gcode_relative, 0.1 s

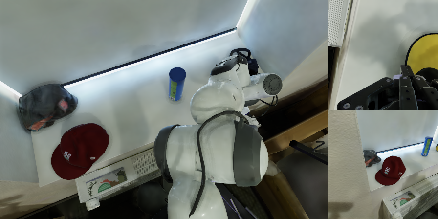R 353 -648 62, 32 -32 -89, 94 4 33, 2. Camera 229 -63 914, 29 -25 -92, -65 -76 0

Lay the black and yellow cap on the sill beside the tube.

G91 G1 X0.8 Y1.9 Z13.5 A0.0 B0.0 C0.0 S0.0
